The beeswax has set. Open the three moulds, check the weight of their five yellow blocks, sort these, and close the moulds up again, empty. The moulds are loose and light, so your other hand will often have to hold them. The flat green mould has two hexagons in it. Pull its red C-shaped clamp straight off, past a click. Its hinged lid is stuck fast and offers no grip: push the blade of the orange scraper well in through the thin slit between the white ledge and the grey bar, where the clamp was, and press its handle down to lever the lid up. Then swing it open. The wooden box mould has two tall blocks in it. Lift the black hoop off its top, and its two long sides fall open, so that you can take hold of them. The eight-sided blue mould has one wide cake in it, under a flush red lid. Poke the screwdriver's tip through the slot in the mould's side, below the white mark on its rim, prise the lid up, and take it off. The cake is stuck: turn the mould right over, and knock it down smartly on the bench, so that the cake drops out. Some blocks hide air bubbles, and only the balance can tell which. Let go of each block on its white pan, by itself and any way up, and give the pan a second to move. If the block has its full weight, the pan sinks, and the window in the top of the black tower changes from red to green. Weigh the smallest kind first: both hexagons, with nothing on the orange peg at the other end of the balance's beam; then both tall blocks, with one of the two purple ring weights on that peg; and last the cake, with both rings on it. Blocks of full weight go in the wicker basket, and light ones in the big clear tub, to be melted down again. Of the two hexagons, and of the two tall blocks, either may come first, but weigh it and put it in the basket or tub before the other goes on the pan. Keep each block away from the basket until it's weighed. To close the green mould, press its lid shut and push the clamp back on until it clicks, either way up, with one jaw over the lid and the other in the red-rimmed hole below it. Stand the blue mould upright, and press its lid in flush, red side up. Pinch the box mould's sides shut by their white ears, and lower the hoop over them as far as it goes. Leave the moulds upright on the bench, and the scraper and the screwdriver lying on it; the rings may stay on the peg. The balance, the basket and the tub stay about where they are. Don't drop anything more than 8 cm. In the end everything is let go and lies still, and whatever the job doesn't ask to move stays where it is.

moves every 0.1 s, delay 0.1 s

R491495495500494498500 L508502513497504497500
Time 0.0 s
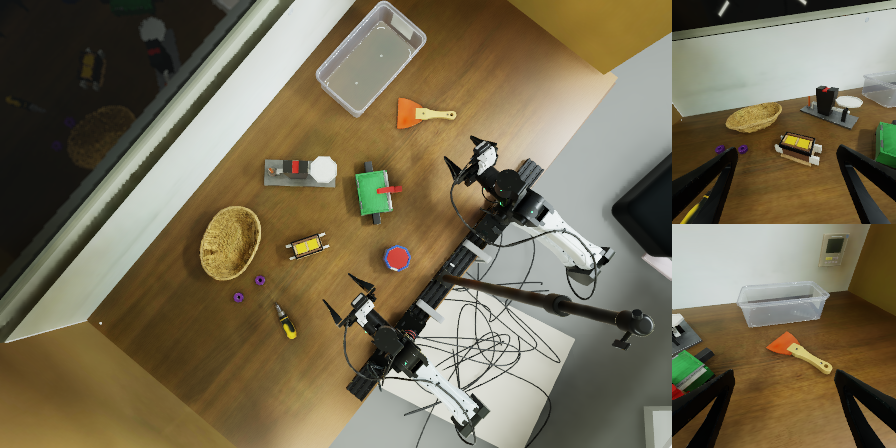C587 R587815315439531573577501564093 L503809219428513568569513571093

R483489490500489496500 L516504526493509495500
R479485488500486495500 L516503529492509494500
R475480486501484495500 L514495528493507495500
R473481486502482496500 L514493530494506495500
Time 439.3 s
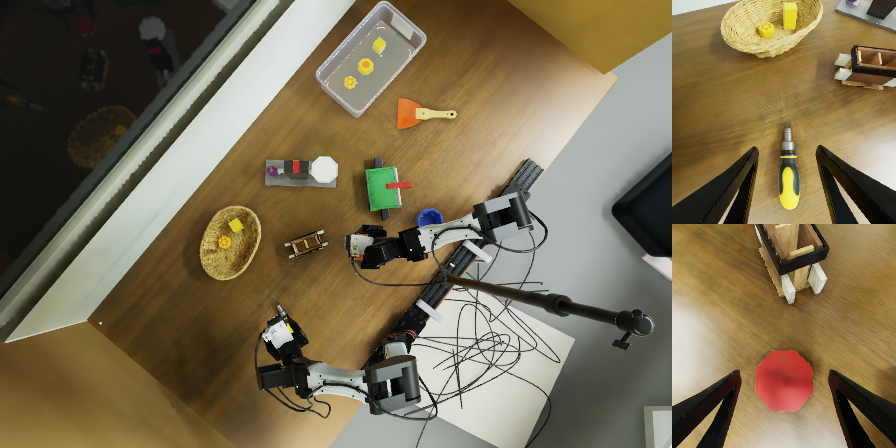C587 R519845245440580500501501600081 L463833192466574558586500551054

R502513497501498496500
R502513497501498496500
R502511497500498496500
R501508497500498497500
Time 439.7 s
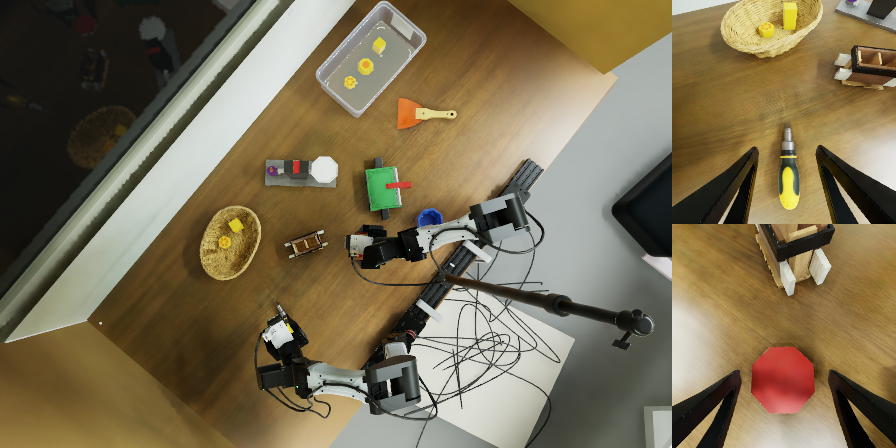C587 R519849245443582501502500600081 L463833192466574558586500551054

R500505497500498498500
R500504497
R500504497
R500504497
R500504496
R499503497
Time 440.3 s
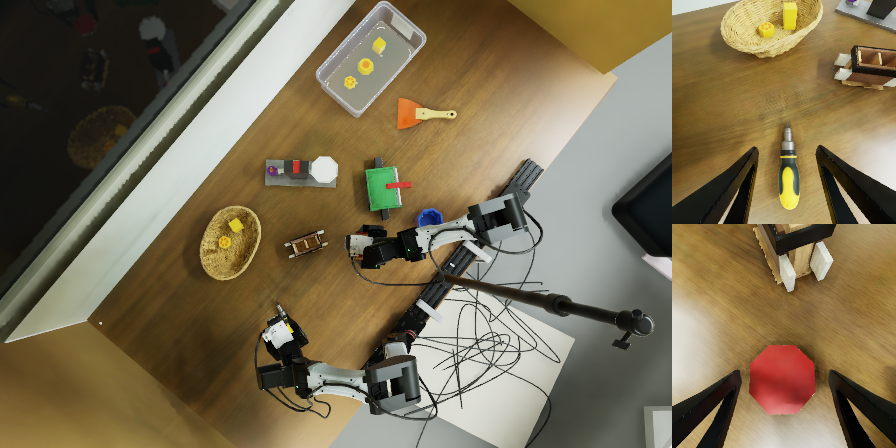C587 R520850245444583501501500600081 L463833192466574558586500551054

R499501497
R497498497
R497497497
R497497498
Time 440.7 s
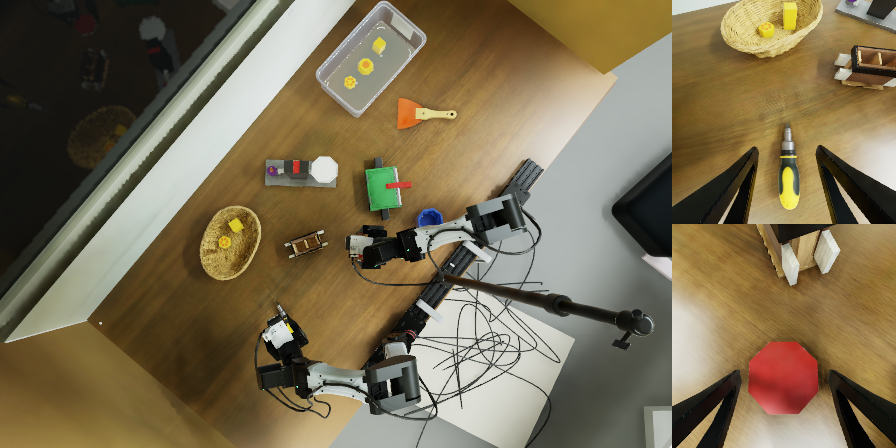C587 R520851245445583500500500600081 L463833192466574558586500551054

R499498499
hold
hold
hold
R500500499500500500460
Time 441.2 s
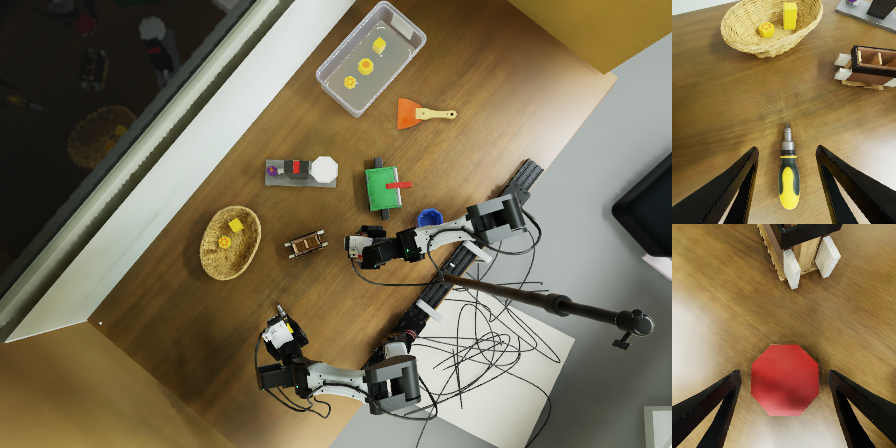C587 R520850245444583500500500600081 L463833192466574558586500551054

R500500499500500500460
R499500500500500500460
R499499500500500500460
R499500500500500500460
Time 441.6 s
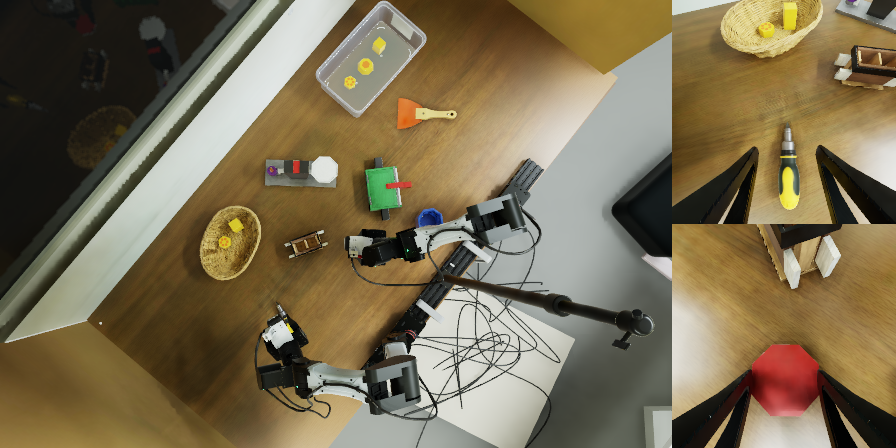C587 R520850245445583500500500600060 L463833192466574558586500551054

R497486499499500504490
R494473498498500507490
R493467498497500508490
R491461498497500510490
R495445499497500508490
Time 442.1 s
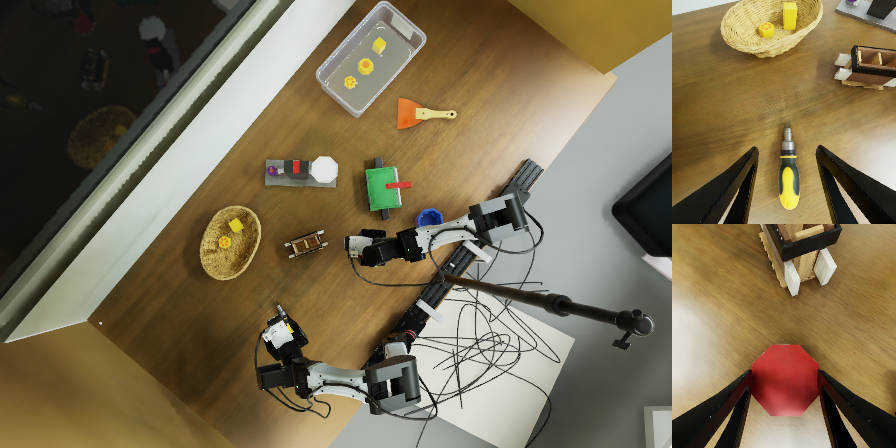C587 R519847244442582499500501600060 L463833192466574558586500551054

R500432501498500506490
R508436508498500507490
R515447514498500508490
R528467522500500503490
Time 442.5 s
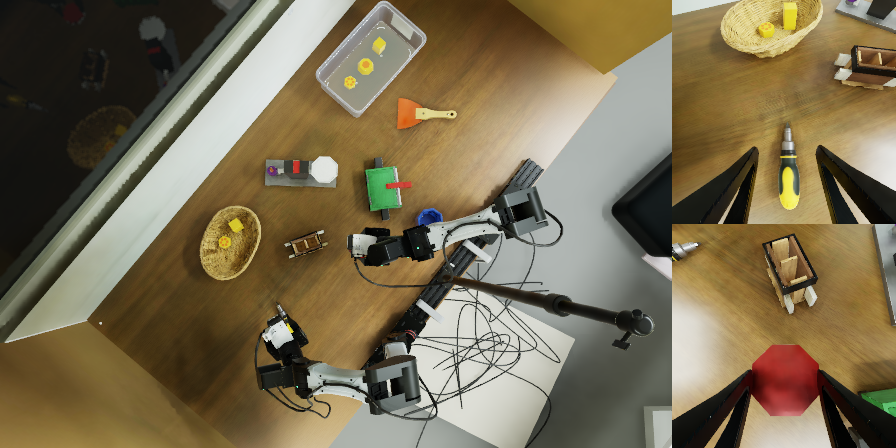C587 R520834245441581498500502600060 L463833192466574558586500551054

R528487520
R532497516501498499490
R538501515501496500490
R545501516501496501490
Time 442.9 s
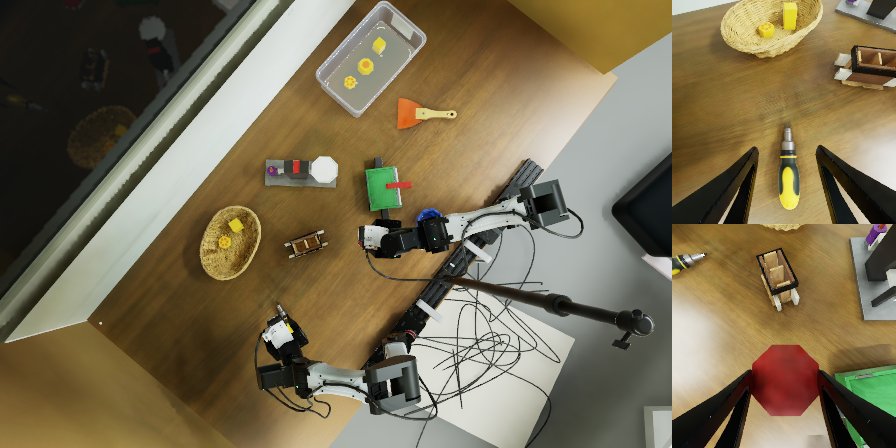C587 R528826251439579498499502600060 L463833192466574558586500551054

R545498516500495502490
R544500515500495501490
R545503516501495500490
R532504510501496500490
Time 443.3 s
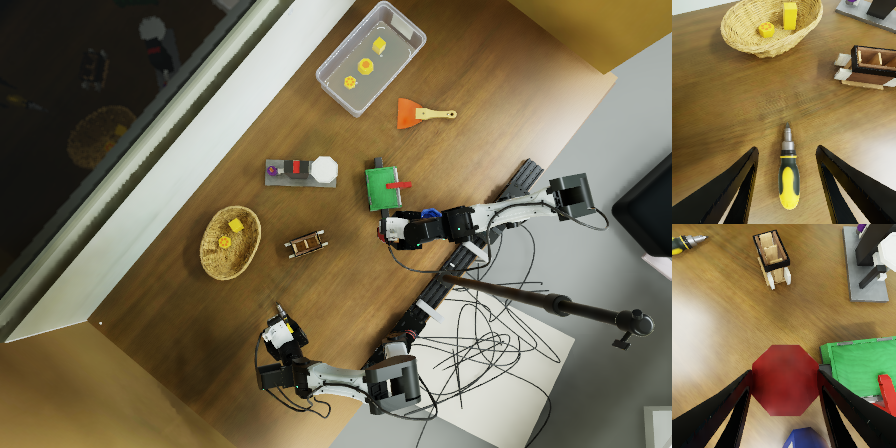C587 R542825256438579496495501600060 L463833192466574558586500551054

R533505510501496500490
R537506512500495500490
R545507515501495500490
R544505513501494501490
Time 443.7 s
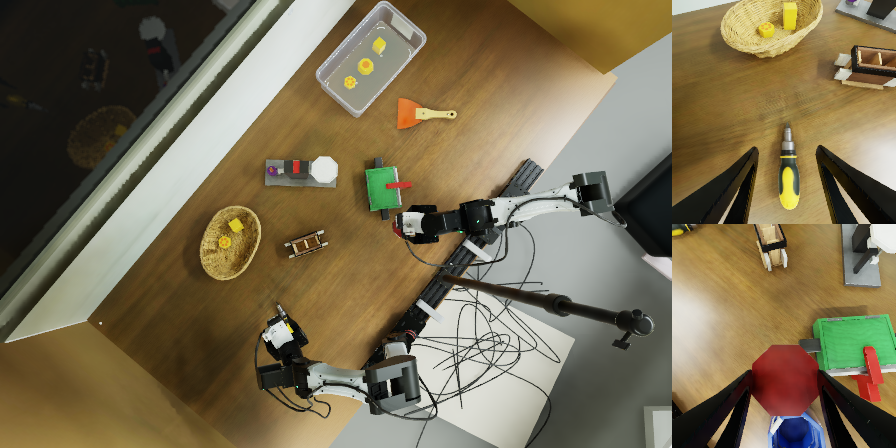C587 R553825260439579495492500600060 L463833192466574558586500551054

R542507511501494501490
R538508510500494500490
R530508507500495500490
R520515502500494500490
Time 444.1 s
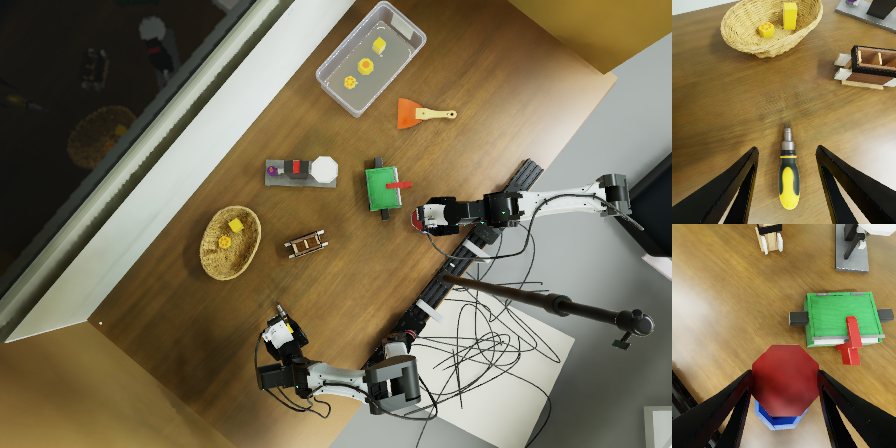C587 R566825265438578494488499599060 L463833192466574558586500551054

R514520499500494499490
R512524498500495498490
R509519498500496499490
R508516498
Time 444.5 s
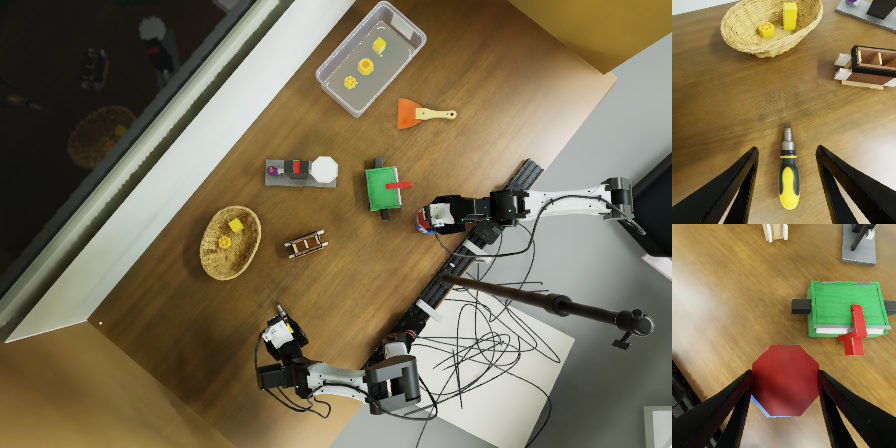C587 R570828266438578491484498599060 L463833192466574558586500551054

R507515499
R507514500499498500490
R507514500
R506514499
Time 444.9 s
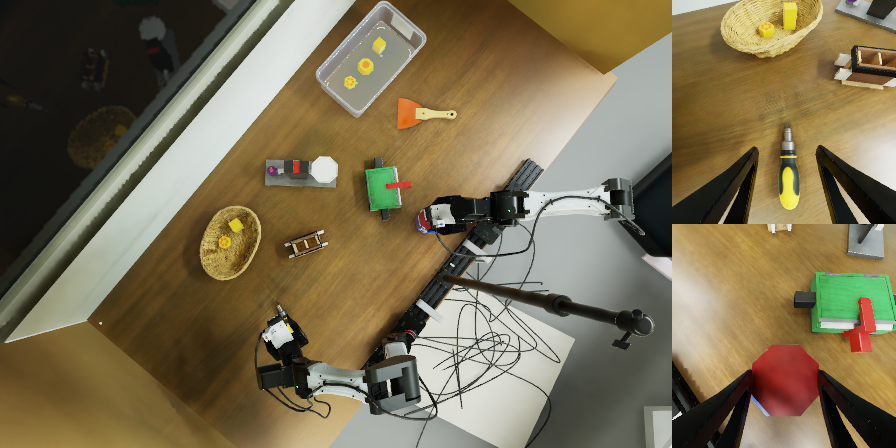C587 R572832266439579490482498598060 L463833192466574558586500551054

R505511498
R504509499
R503507499
R504507499
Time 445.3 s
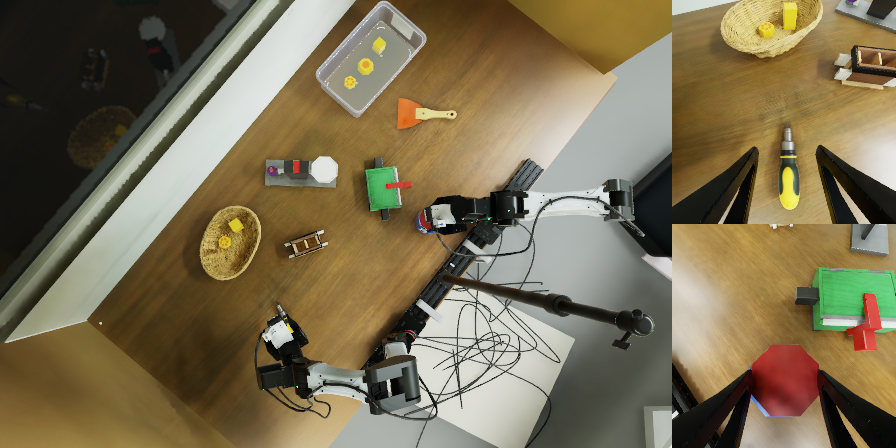C587 R572833266439579490481499598060 L463833192466574558586500551054

R504507499
R504507499
R503505500
R501502500
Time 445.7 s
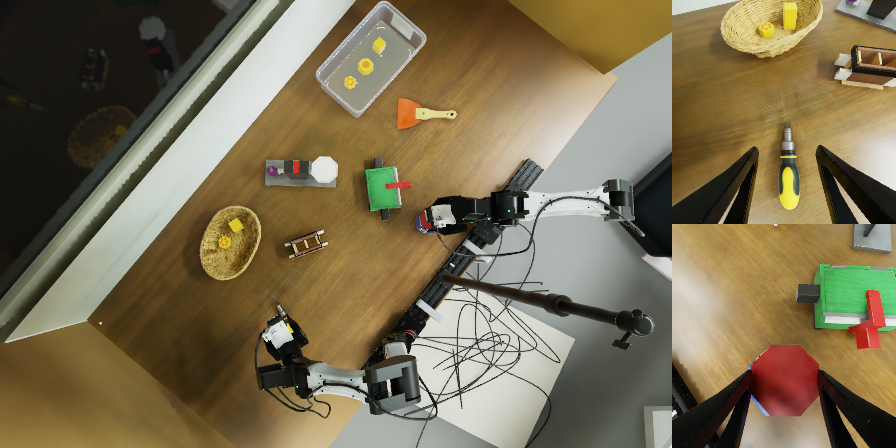C587 R573834266439579489481499598060 L463833192466574558586500551054

hold
hold
R501503498500500499490
R501504496499500498490
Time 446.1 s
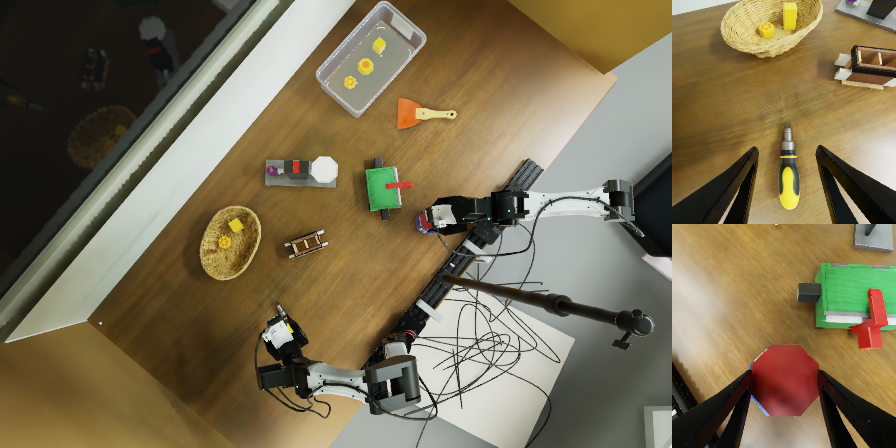C587 R573835266439578489481499598060 L463833192466574558586500551054

R501504496
R501503497
R501503498
R501503498
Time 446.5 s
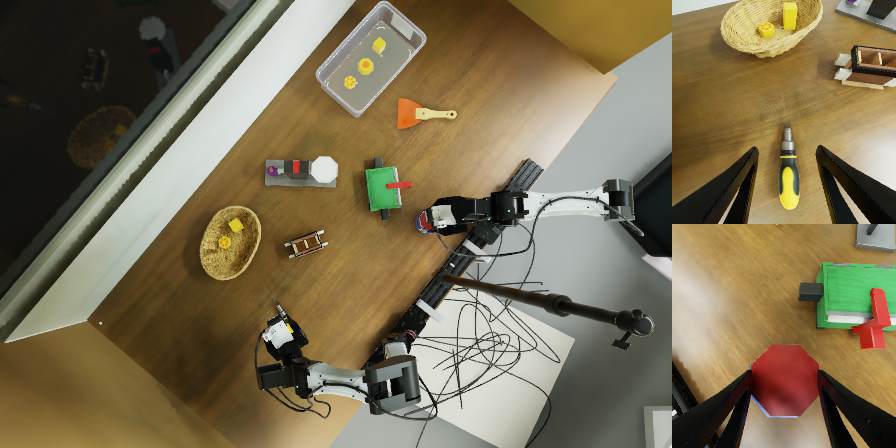C587 R573835265439578488480499598060 L463833192466574558586500551054

R501503498
R502503498
R501502500
hold
R502505500501500497490
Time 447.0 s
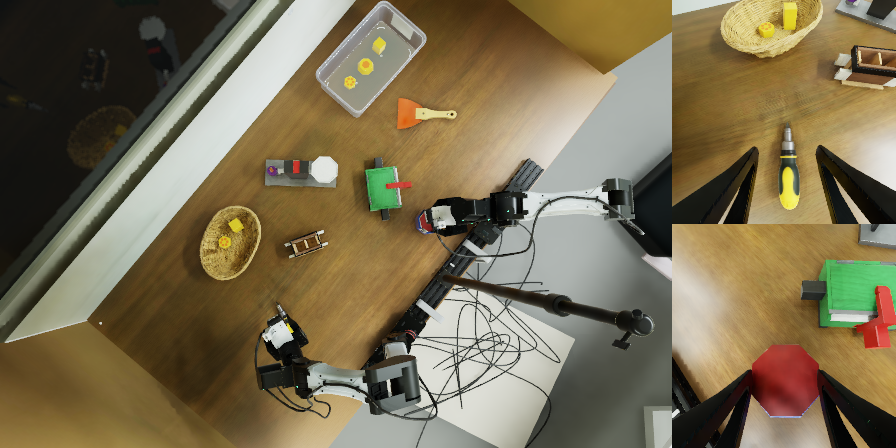C587 R573836264440579488480501598060 L463833192466574558586500551054

R503507500501500496490
R503508501501500495490
R503507502501501495490
R503507502501501496490
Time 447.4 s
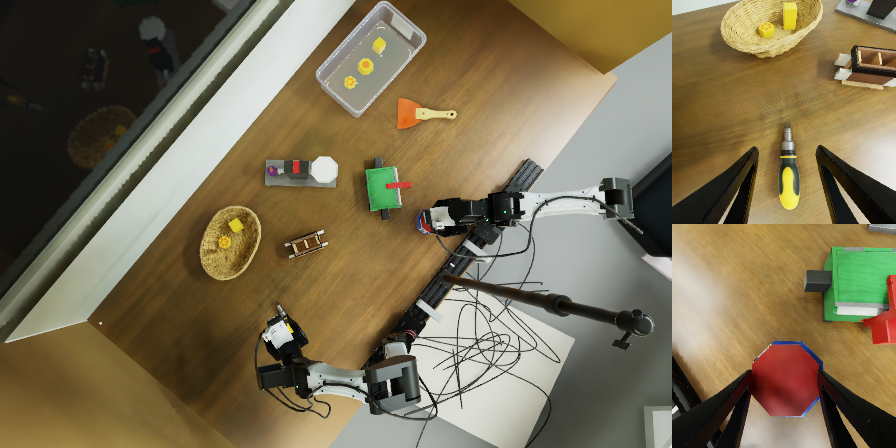C587 R574838264444582487480502598060 L463833192466574558586500551054

R504508502501500495490
R503506501501500496490
R502503500
hold
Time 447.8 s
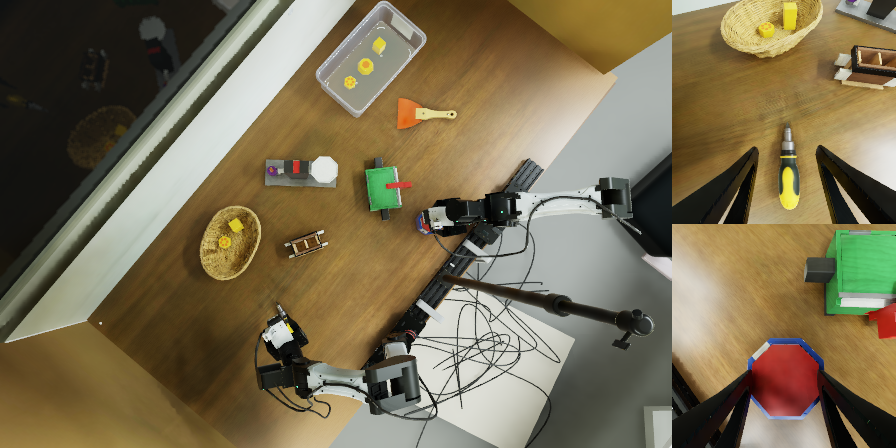C587 R575840264447584488481502598060 L463833192466574558586500551054

hold
hold
hold
R501501501500500499514
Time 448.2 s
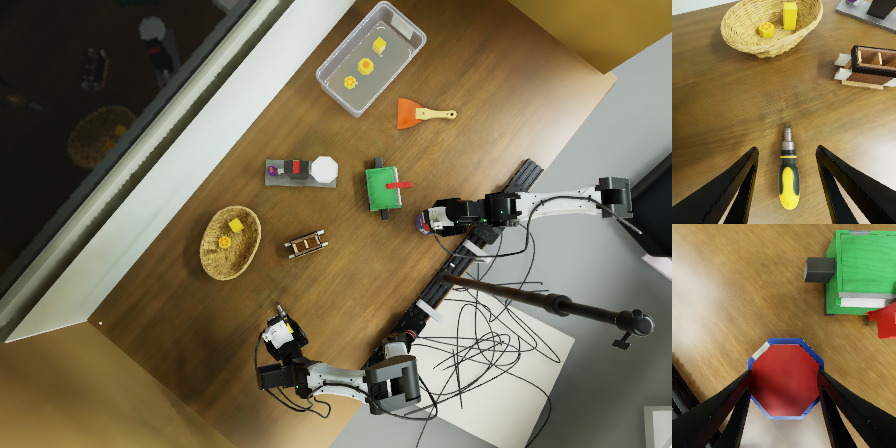C587 R575840264447584488481501598060 L463833192466574558586500551054

R501501501500500499510
R501501501500500499509
hold
hold
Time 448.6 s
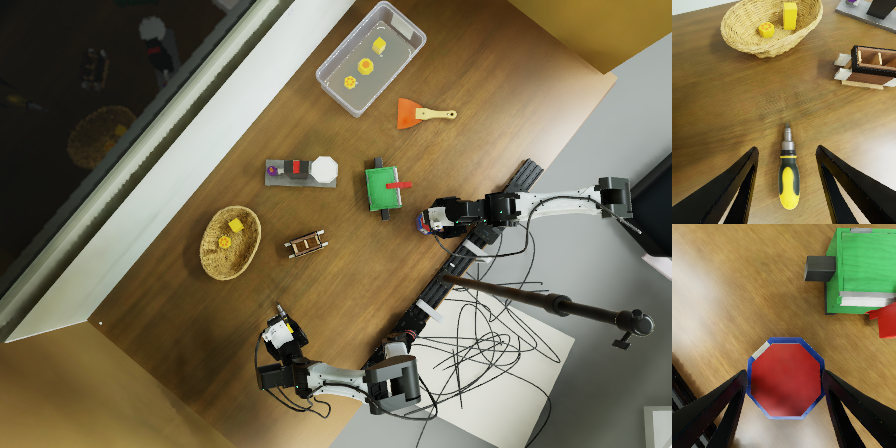C587 R575840264447584488481502598070 L463833192466574558586500551054

hold
R495485499500500508500
R489470499499500517500
R490476500499500513465
R494489500499500506465
R501505500500500497485
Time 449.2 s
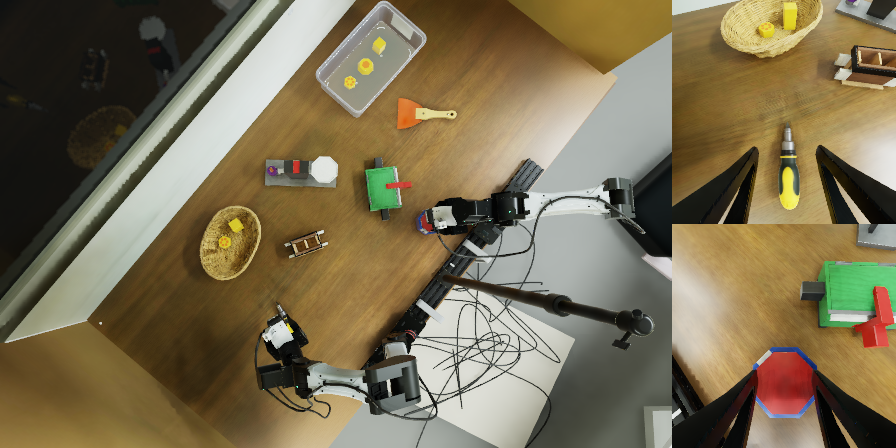C587 R573835264439579488481500598043 L463833192466574558586500551054

R503511500500500494500
R502508500500500496500
R502507500500500496500
R502506500500500497500
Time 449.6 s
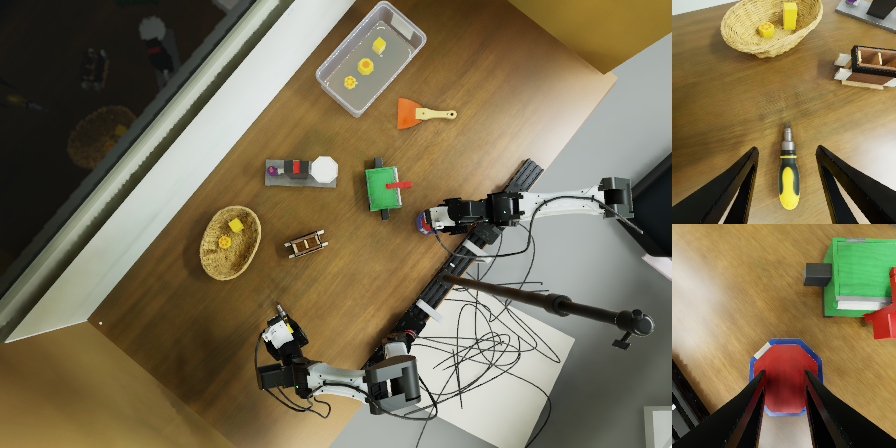C587 R575839264445583488481501598036 L463833192466574558586500551054

R503509500500500495500
R501506500
R502505500500500498500
R504508500500500497500
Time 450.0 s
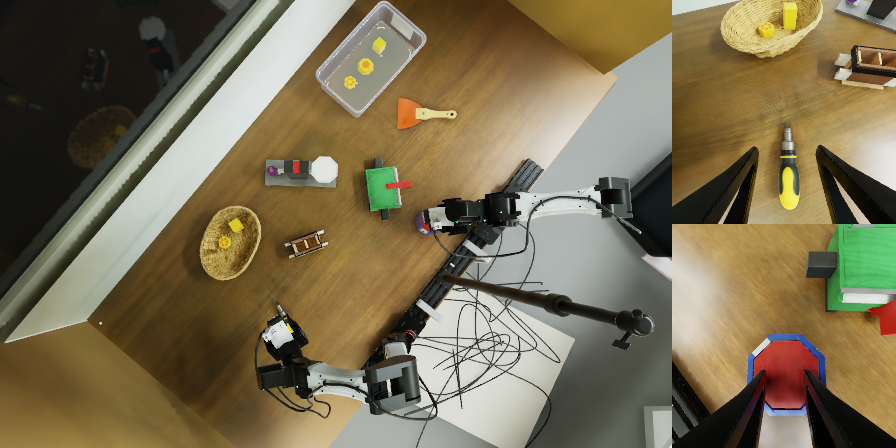C587 R575840264449585488481502598036 L463833192466574558586500551054

R506510501501500495500
R508512501501500494500
R508512501501500494500
R509512501500500495500
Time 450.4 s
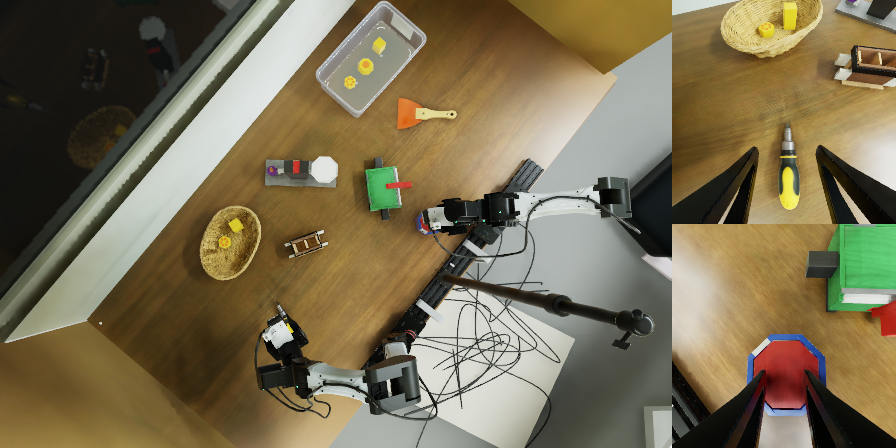C587 R575840264449585488481502598036 L463833192466574558586500551054

R509512501500500495500
R509512500500500495500
R509512501501500495500
R509512501501500495500
R509512501500500495500
R509512501500500495500
R509512500500500495500
R509512501501500495500
R509512501501500495500
R509512501500500495500
R509512501500500495500
R509512500500500495500
R509512501501500495500
R509512501501500495500
R504501502500501502500 L500500500500500500538
R498490502500501508500 L500500500500500500538
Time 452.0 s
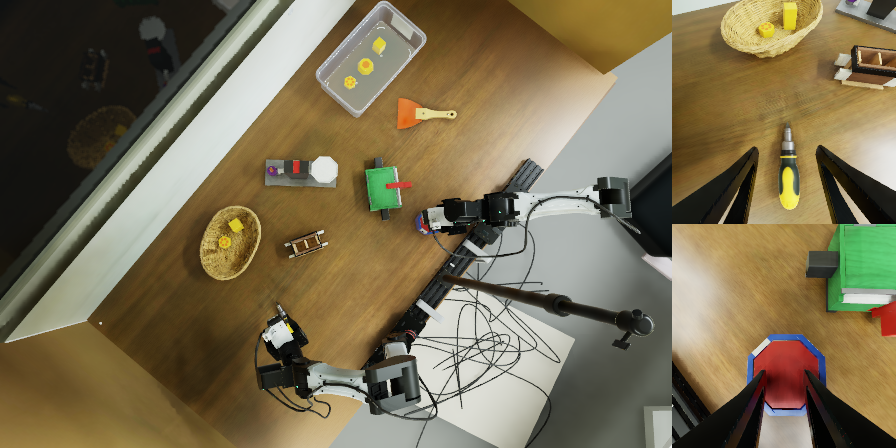C587 R575840264450586488481502598036 L463833192466574558586500551065

R495479501499501513540 L500500500500500500517
R492472501499501516540
R493476501499501514535
R497479502499501511517
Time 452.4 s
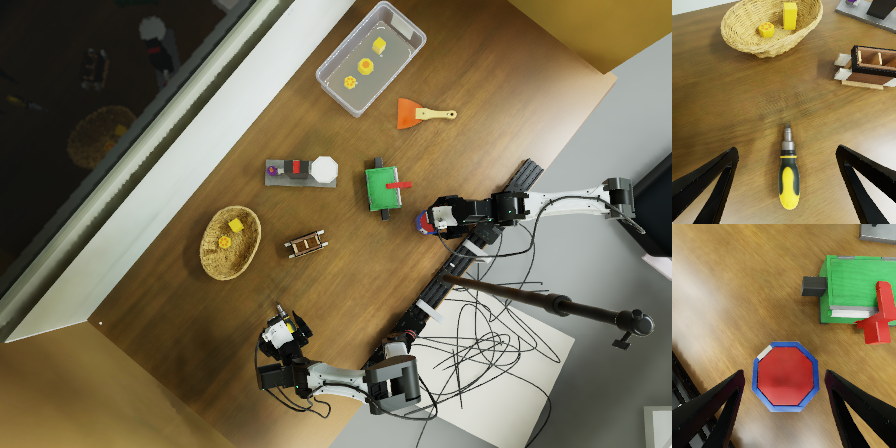C587 R574834264440579488481500598080 L463833192466574558586500551092

R500481502499501508508
R499480502500500508500
R497479501500500509500
R496477501500500509500
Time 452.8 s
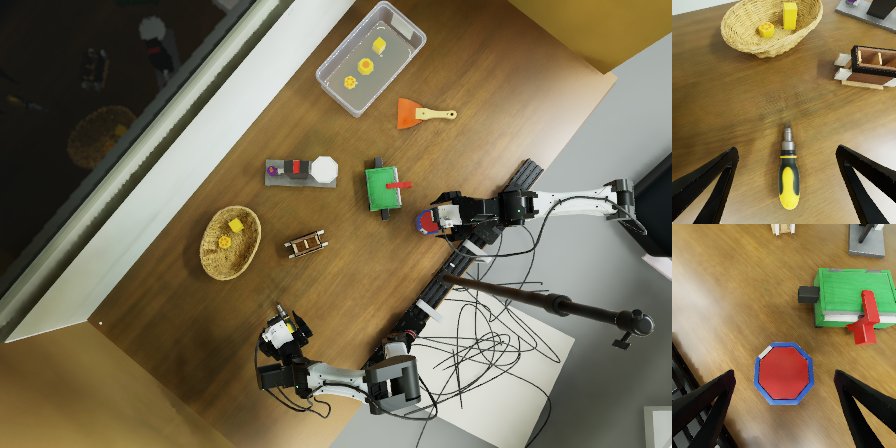C587 R575832265436576488482500598092 L463833192466574558586500551092

R495477501500500509500
R495476501500500509500
R495475501500500510500
R495475501500500509500
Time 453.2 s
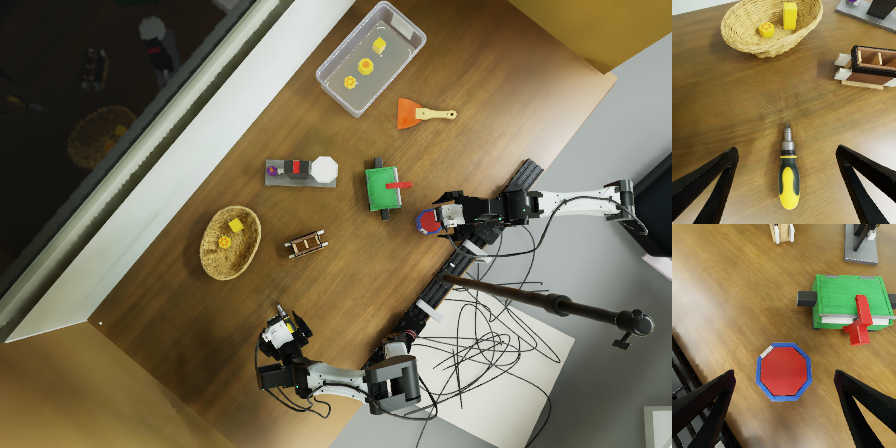C587 R576829265433574488482499598092 L463833192466574558586500551092

R494478501500500508500
R494481501500500507500
R494484501500500507500
R494484501500500507500
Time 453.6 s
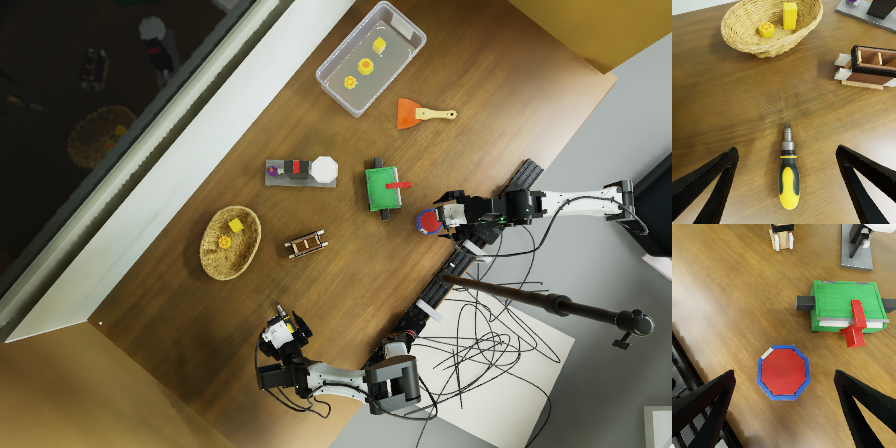C587 R576827265432572488482499598092 L463833192466574558586500551092

R494484501500500506500
R494485500500500506500
R495487500500499505500
R497491500500499504500
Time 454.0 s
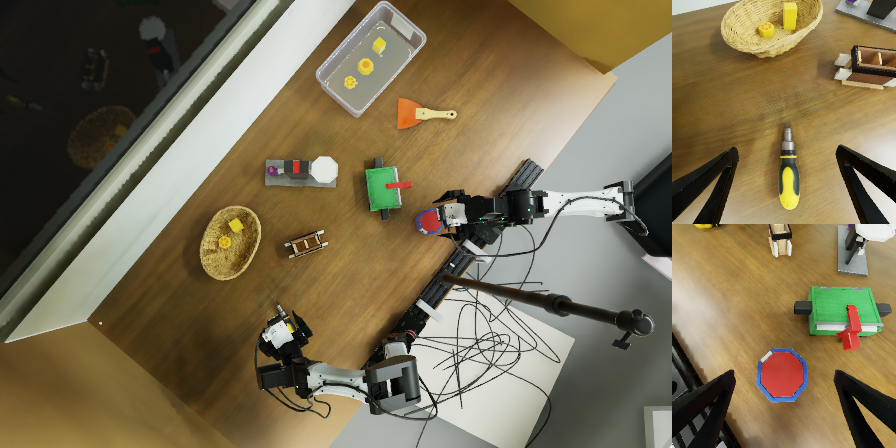C587 R576826265430571489482499598092 L463833192466574558586500551092

R498494500
R498497499
R499498499
hold
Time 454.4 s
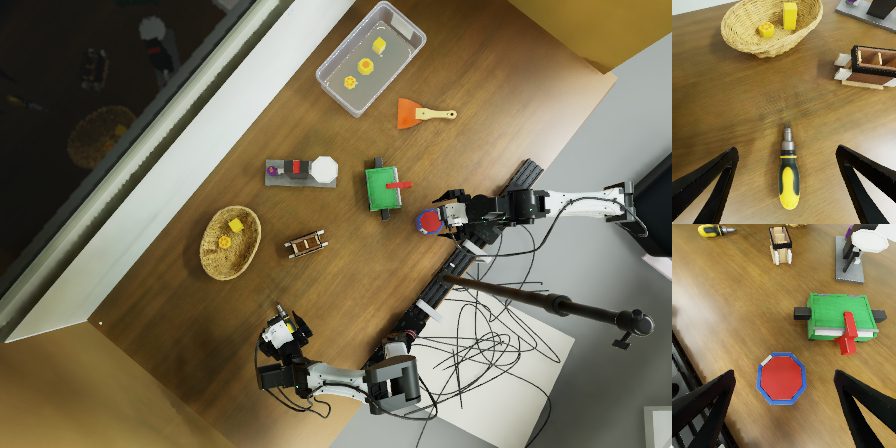C587 R575824265428568488482498598092 L463833192466574558586500551092

hold
hold
hold
hold
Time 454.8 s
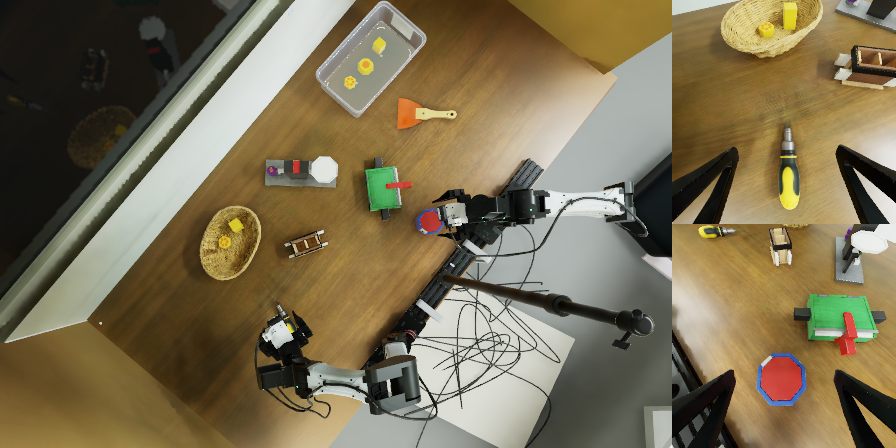C587 R575824265428568488482498598092 L463833192466574558586500551092

hold
hold
hold
hold
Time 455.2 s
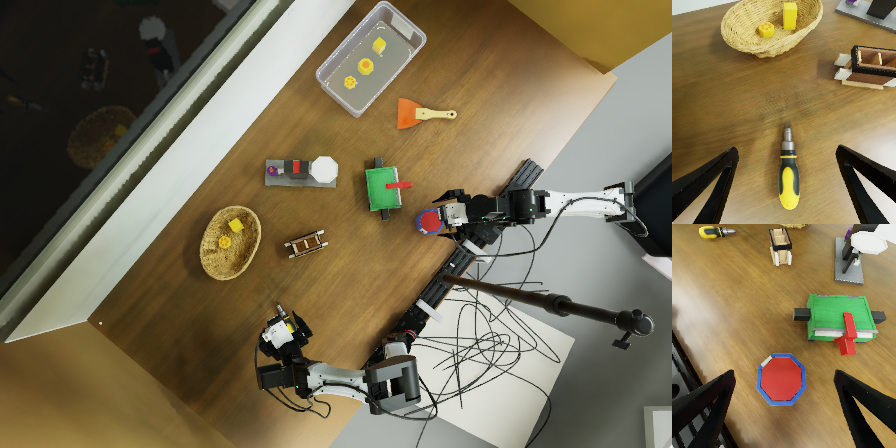C587 R575823265428568488482498598092 L463833192466574558586500551092

hold
hold
hold
hold
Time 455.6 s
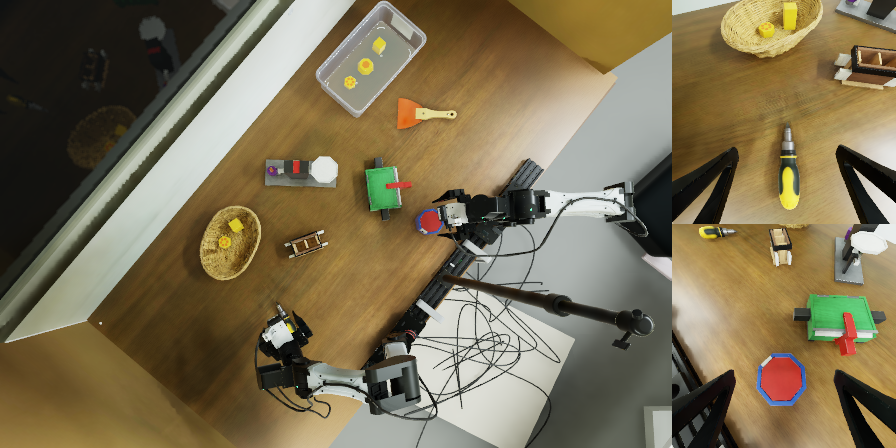C587 R575823265428568488482498598092 L463833192466574558586500551092

done
